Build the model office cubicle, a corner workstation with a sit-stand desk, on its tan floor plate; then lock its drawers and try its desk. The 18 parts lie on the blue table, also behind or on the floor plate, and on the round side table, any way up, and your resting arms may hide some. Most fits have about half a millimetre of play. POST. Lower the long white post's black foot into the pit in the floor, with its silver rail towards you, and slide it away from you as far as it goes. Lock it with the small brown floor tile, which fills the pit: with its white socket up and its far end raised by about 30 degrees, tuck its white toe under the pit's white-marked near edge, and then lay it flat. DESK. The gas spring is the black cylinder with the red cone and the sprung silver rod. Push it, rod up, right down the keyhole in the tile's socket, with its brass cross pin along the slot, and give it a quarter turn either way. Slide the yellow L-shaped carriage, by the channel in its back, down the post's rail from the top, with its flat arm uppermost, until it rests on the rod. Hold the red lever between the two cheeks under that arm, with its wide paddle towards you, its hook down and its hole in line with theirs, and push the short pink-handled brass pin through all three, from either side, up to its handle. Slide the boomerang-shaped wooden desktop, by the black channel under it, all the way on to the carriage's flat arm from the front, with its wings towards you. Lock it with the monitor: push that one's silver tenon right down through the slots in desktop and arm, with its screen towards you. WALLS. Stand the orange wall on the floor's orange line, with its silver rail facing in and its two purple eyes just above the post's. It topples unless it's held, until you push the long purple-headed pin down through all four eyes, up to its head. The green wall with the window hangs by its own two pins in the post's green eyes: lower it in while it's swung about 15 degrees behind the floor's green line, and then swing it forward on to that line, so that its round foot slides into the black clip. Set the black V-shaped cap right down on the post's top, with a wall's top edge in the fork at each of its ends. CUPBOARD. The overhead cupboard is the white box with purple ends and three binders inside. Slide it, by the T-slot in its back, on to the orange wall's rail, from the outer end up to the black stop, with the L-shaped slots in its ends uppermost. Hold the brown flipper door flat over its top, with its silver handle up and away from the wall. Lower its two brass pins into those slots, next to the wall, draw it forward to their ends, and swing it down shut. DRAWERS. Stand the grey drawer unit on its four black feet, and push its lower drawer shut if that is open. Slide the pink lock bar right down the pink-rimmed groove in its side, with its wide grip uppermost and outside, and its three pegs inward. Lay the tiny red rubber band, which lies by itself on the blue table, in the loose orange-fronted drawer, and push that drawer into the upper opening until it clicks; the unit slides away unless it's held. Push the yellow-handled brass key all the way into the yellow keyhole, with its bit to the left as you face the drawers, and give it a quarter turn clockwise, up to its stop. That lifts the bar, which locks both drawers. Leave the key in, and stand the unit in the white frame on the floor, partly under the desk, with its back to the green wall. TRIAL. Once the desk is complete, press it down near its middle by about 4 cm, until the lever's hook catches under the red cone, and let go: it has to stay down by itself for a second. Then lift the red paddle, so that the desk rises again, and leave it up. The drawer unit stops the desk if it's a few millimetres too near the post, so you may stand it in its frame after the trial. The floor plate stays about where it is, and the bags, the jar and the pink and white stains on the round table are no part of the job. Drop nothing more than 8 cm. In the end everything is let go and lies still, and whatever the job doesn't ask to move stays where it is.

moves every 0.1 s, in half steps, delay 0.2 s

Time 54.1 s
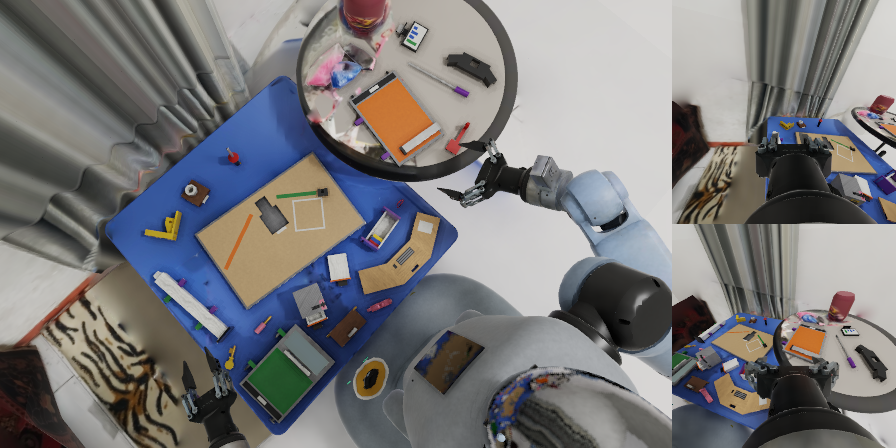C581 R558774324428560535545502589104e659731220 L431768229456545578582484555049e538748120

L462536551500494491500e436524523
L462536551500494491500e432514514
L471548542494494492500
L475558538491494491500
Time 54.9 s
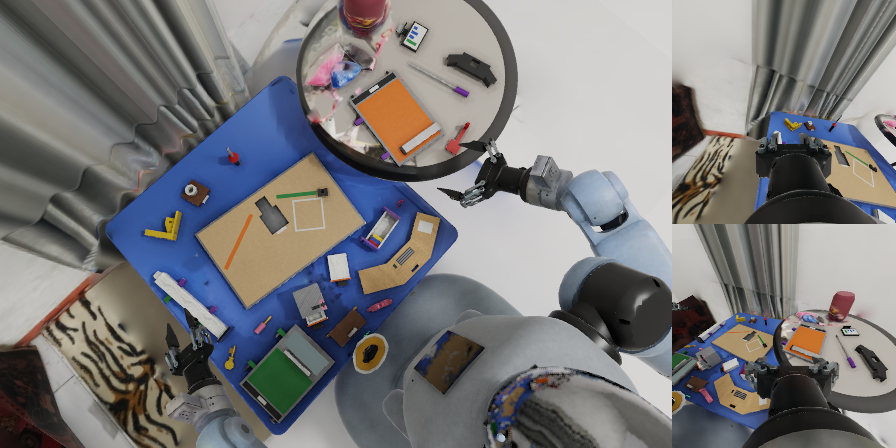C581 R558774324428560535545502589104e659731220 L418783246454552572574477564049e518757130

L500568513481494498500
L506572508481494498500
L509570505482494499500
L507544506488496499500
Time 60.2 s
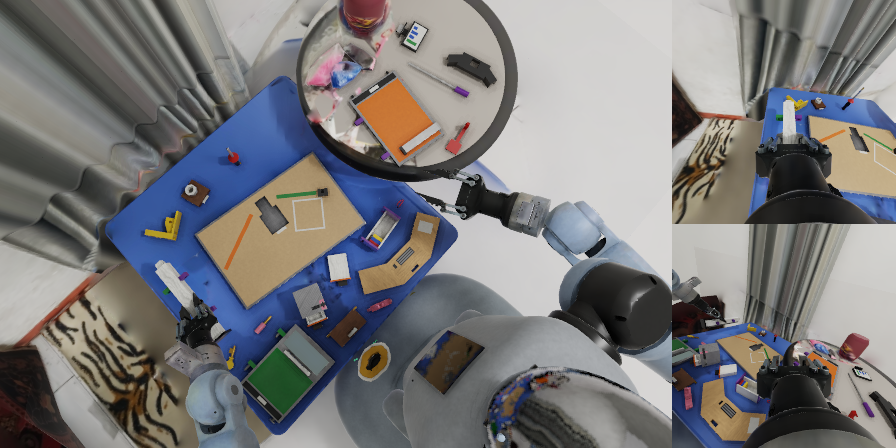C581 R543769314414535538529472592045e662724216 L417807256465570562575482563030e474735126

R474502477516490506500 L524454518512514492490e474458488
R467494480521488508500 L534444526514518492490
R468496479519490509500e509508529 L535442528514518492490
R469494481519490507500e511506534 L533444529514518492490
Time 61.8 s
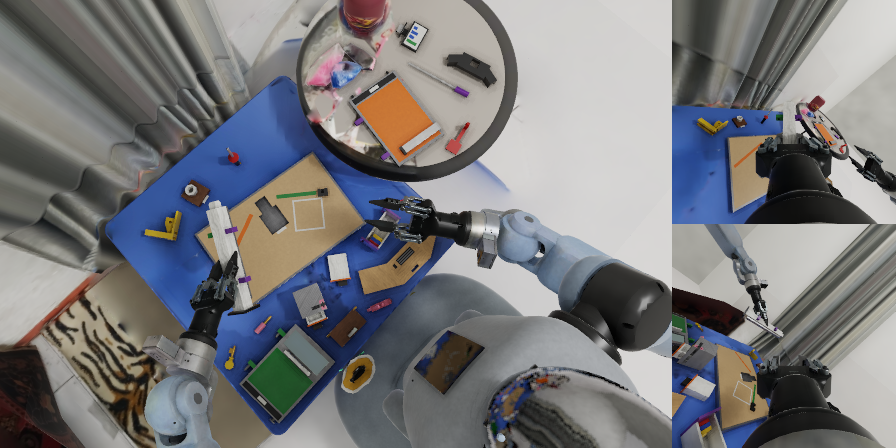C581 R516762297401496516513426566045e660737235 L449766278520542589582443509030e461720126

R467492485521488508500e495518562 L544444533515518489490e479500527
R470490487519488509500e504510580 L541448532516516491490e478496528
R468496484523488507500 L543448531516518491490
R465494481524488509500 L544448533517520488490
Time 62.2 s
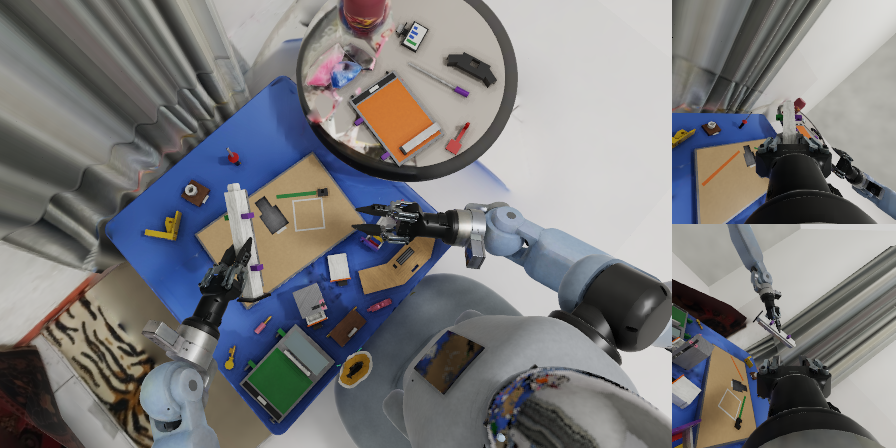C581 R509760294401488506513417555045e657742242 L458756284534531589577436493030e459723131

R470492487519490507500e491512566 L537452527515518489490
R468490488521488508500e494506587 L534454526515518489490e478500539
R464492479528482509500 L539448528518522487490e474500549
R474494488519488507500 L527464521514516492490
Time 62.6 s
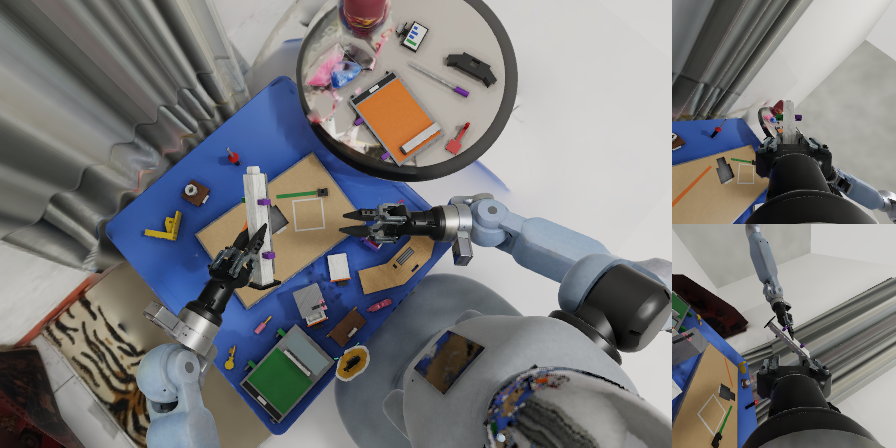C581 R503758290402482496514410542045e654745254 L466746290548519586569432476030e456726138

R474494492519490507500e484502567 L520470519514516492490
R468490484528486509500e476502588 L526462519517522485490
R462488484534482511500 L518472516513514490490e480494538
R463488486532482512500 L501492506e480474509
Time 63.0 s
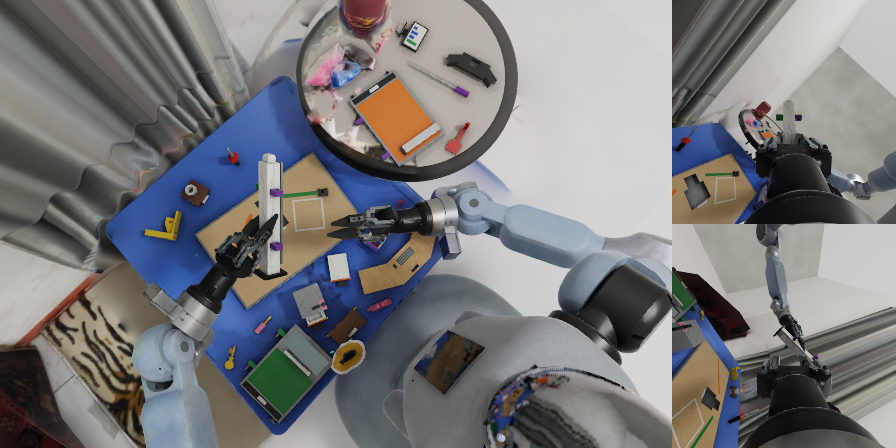C581 R497756287404478483517405527045e650748266 L473739294560505580559430460030e453726146

R465490490532484512500e458502581 L497498499
R465488492532484512500e458490592 L500496500
R470492492533482509500 L500494500
R471490494532482512500 L500494500e489480501
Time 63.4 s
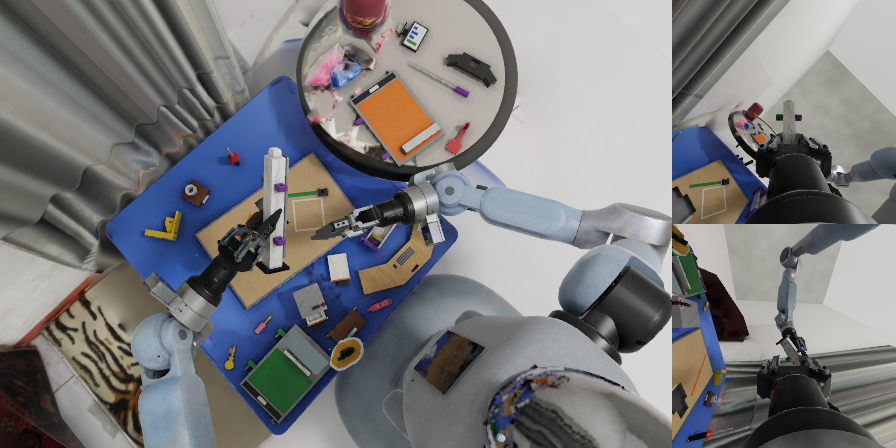C581 R490753284409476466523403507045e642749281 L474737295563501577556430455030e450725150

R472490495532484512500e454484576 L502494499e487476500
R473490499532484512500e454472583 L502496499
R479492498534482511500 L502494499
R478490501534484511500 L502494499
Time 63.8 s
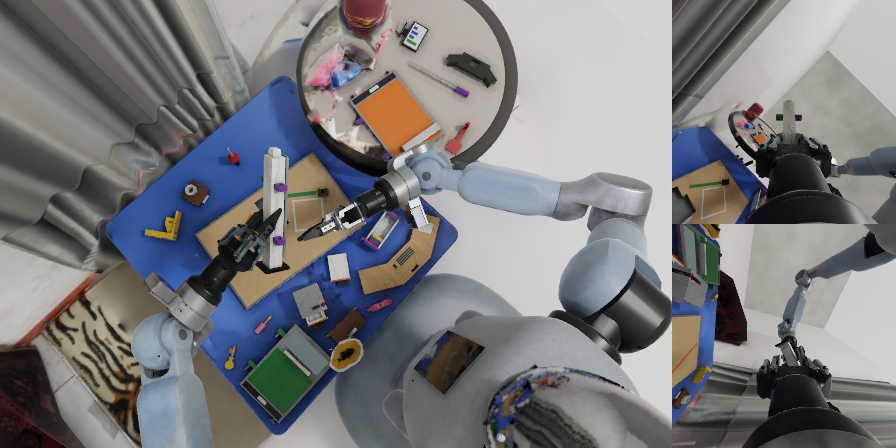C581 R484750282416478449532406488045e632748296 L474737295563501577556430455030e449722150

R482492504531484510500e455468565 L502494499
R485490505529484511500e458462566 L500494500e491482500
R490500507520490506500 L500494500e489478501
R492496506519490507500 L502494499
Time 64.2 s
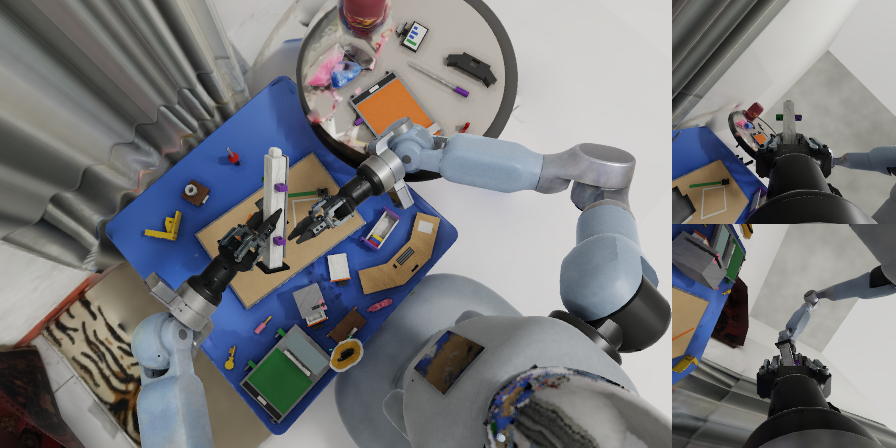C581 R481748281425485435542414471045e623743308 L474737295563501577556430455030e448722150

R494498505526486508500e471468542 L502494499
R491492509520490506500e474466540 L502494499
R496496511520490506500 L502492499
R500500509527488510500 L502492499
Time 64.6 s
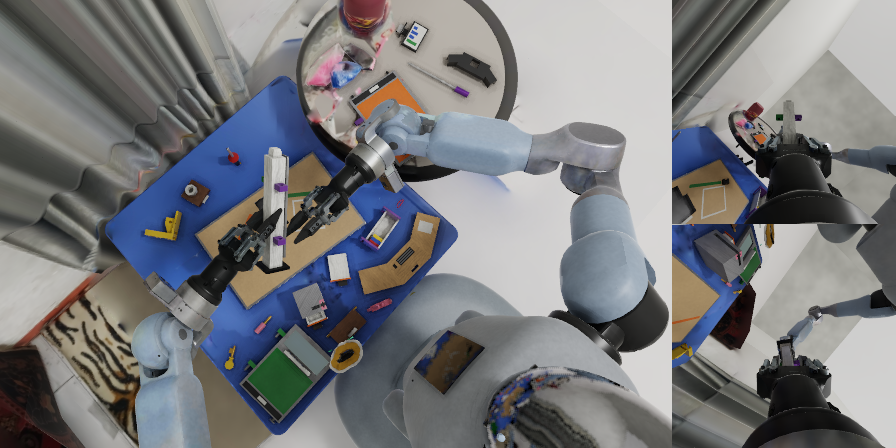C581 R479747282432492427549422462045e617738316 L474737295563501577556430455030e447719150

R497494512519492509500 L502492499e491484500
R496496506508496503500e490480518 L502492499e492484502
Re498486510 L502494499
L502494499
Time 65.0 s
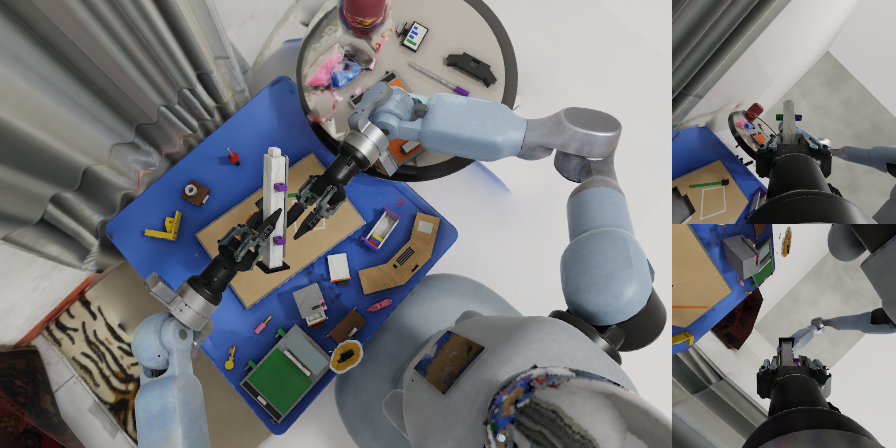C581 R479746283437499422556430456045e613734320 L474737295563501578556430456030e447718150

L502494499
L502492499
L502492499
L502494499
L502494499
L502494499
L502494499
L502494499
L502494499
L502496499
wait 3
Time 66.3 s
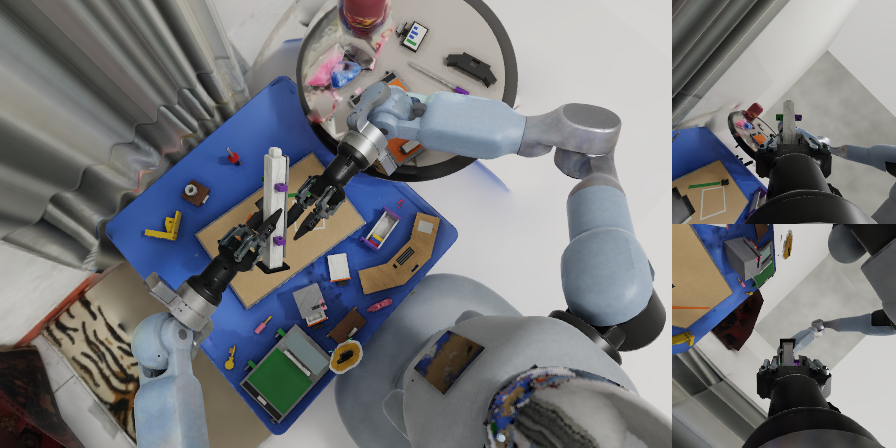C581 R479747283437500422556430455045e613733321 L474737295563501577556430455030e446717150

hold
R489502485
R479502474
R481500467499500498500
R485500472
R489498476e489492509
R491498480e488488512
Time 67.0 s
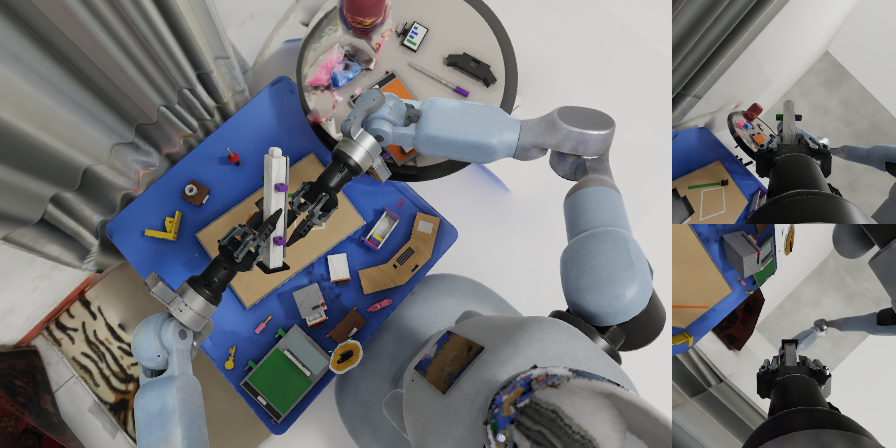C581 R476748280436501423555430454045e611734321 L474736295563501577556430455030e446717150

R493500485
R492498488
R495498489
R495496489
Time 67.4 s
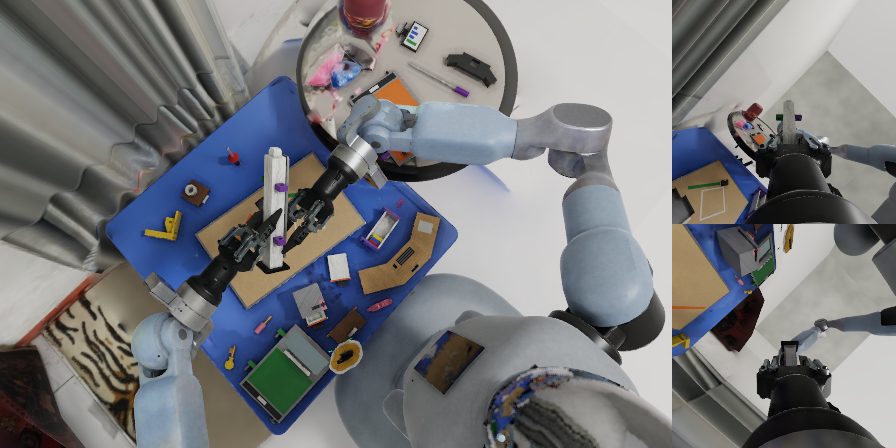C581 R474748277436501423554430454045e610733322 L474736295563501577556430455030e446717150

R492498488e491492509
R493498485e489490509
R498500490500498500460
R500500496500498500460
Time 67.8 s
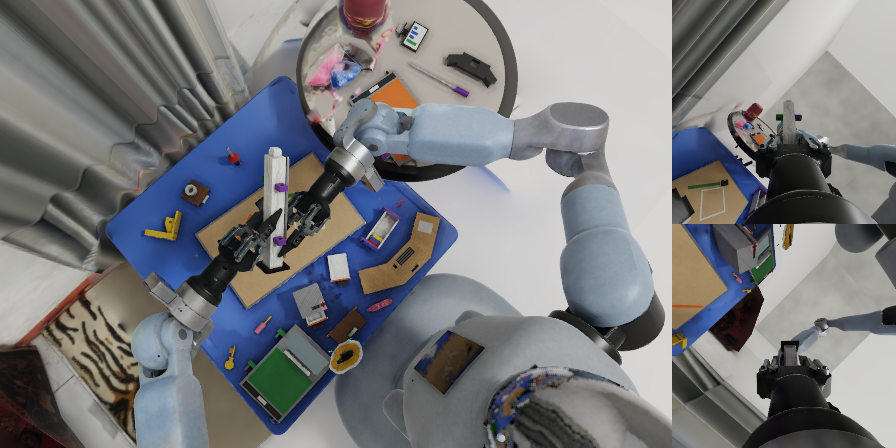C581 R472748275436500423555430455045e608732323 L474736295563501577556430455030e446717150

R499498498500500500467
R500500500500500500471
R499500498500500500471
R500500500500500500471
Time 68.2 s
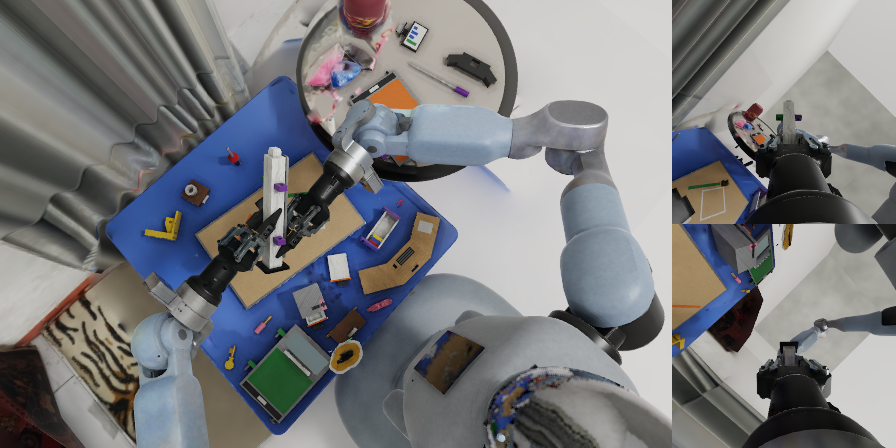C581 R472747275437500422555430455030e608732323 L474736295563501577556431455030e446717150

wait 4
L500500500498500501514
L500500500498500501510
L500500500500500500508
hold
L496502502
L496504502
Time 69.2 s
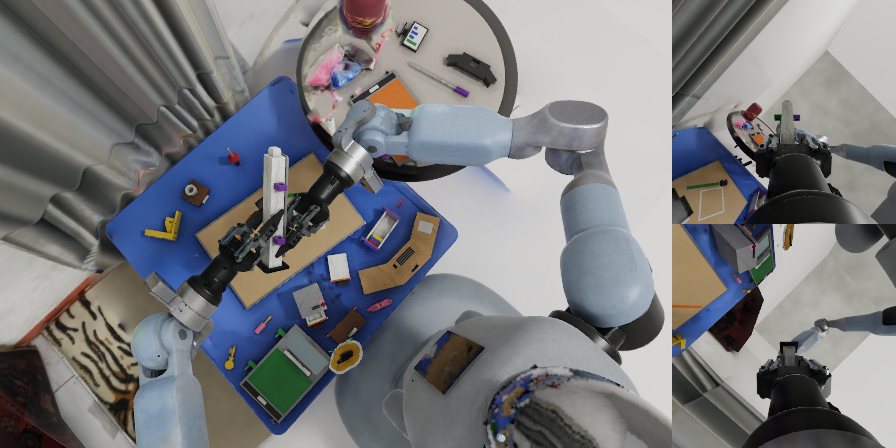C581 R472748275437501423555430455030e608732323 L475736295564501577556430455039e446717150

L496504502
L485504487
L476504476
L472504473
L477504478
L481506482
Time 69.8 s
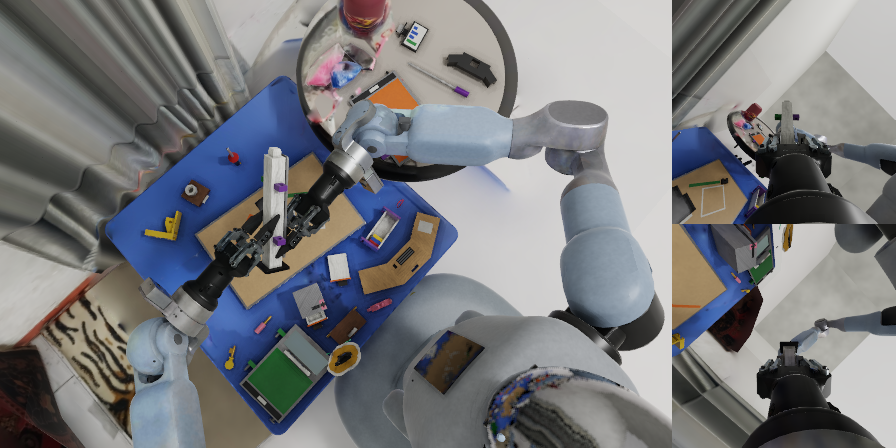C581 R472747274437500422555430455030e608732323 L472735292564500577555430454039e446716148

L483506486
L486506489
L487506491
L487508491
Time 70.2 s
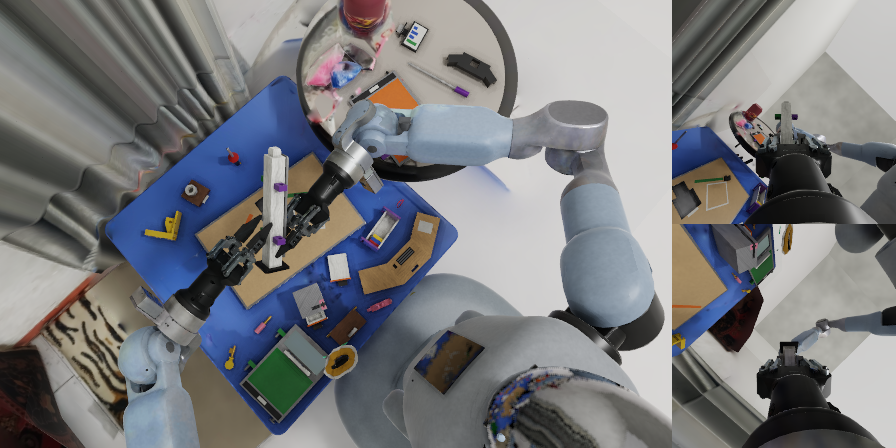C581 R472748275437501423555430455030e608732323 L469735289564500577555430454039e446715146

L486508489
L489508490e496484495
L491508495e495484498
L495506498
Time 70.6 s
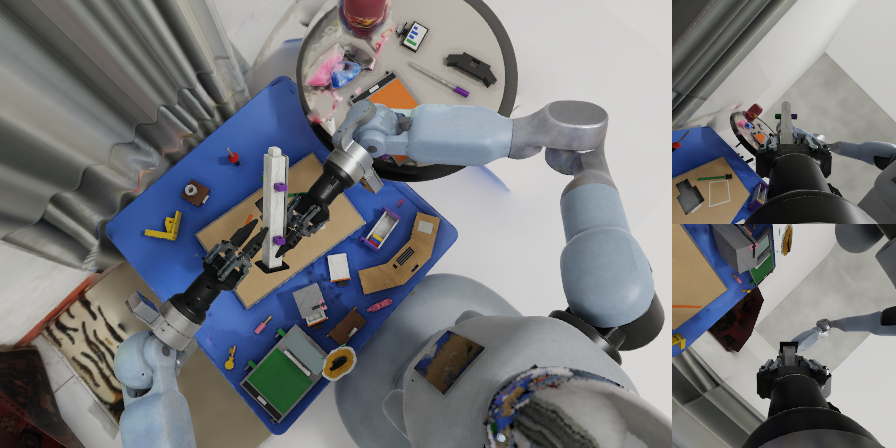C581 R472748275437501423555430455030e608732323 L468735287564500577555430454039e447714145

L496504500
L496504500
L496504500
L496504500
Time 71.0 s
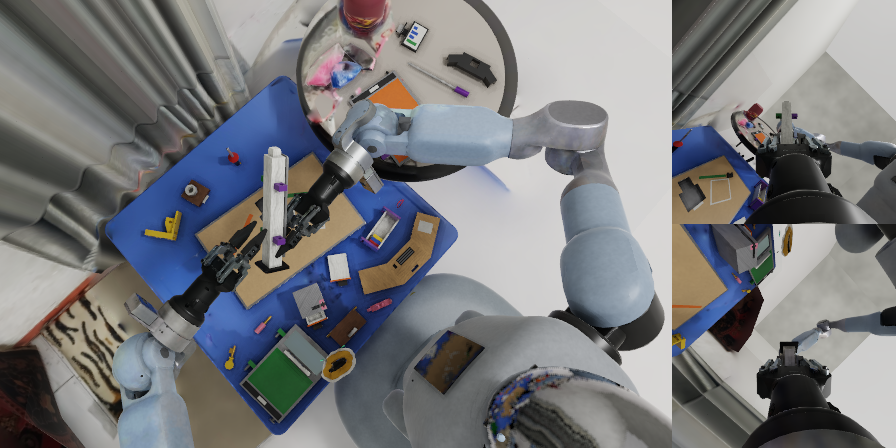C581 R472748275437501423555430455030e608732323 L467736286564500577555430454039e446712145

L496504500
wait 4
R512518492510512493490
R525536487518522487490
R533538481519524485490
R528534480519526485490
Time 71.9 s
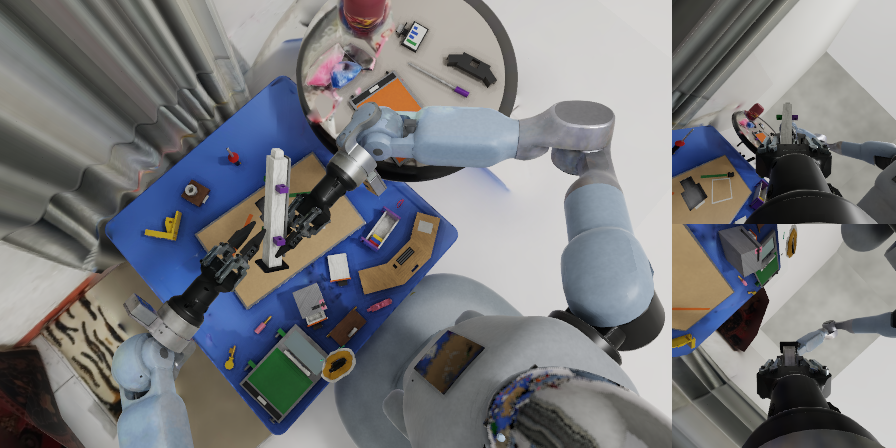C581 R472750275434505425551430450030e610731323 L467736286563501577556430455039e446712144

R520528486517522488490 L496530495491504504500
R517524488513518490490 L491560491483506510500
R511524495511518491490 L490570492481506511500
R510526498511518491490 L491570491482506508500
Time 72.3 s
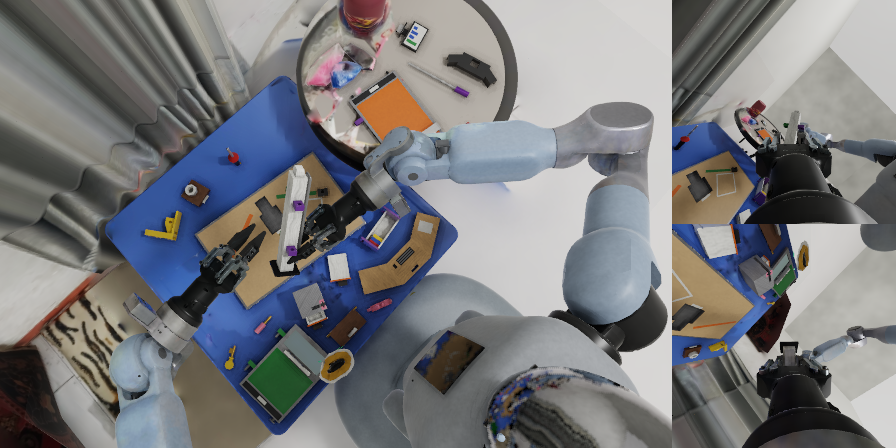C581 R477760274422525443530434431030e625727321 L466740285564506576557430457039e446712145

R506526499512518492490 L491570491484506508500
R507528501512518492490 L491570489484506508500
R505518497506510495490 L495542494491504504500
R504518500507510492490 L493542494493504503500
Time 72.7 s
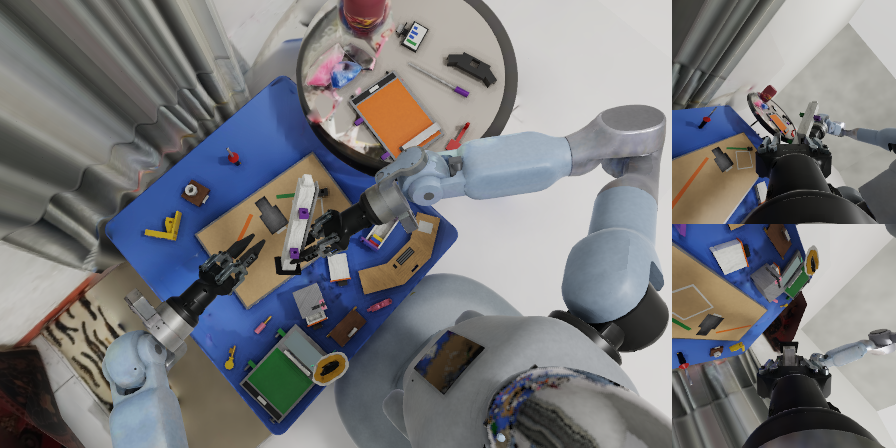C581 R478766275417535457515439422030e630726319 L464755283567521572561429464039e444712148

R501528511511516491490 L494558492489506505500e491496524
R503530505511518491490 L491572491485504507500e490496527
R501518497506510495490 L493544494490504507500
R498518501506510495490 L495544494491504504500
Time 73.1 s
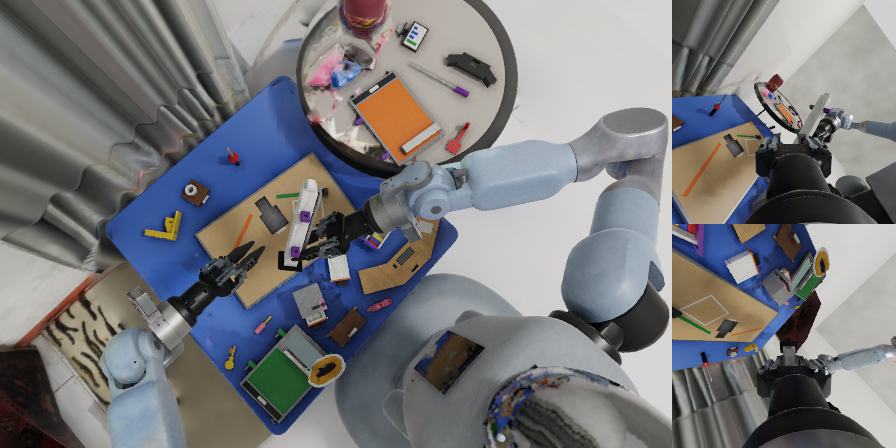C581 R479770277415542467504444417030e631726318 L462765281568527568562429467039e444712151

R495528513510516493490 L492558493489504505500
R495534509511518491490 L492574488485504507500
R498520501506512493490 L495544494491504504500
R495518504506512495490 L496542495491504504500
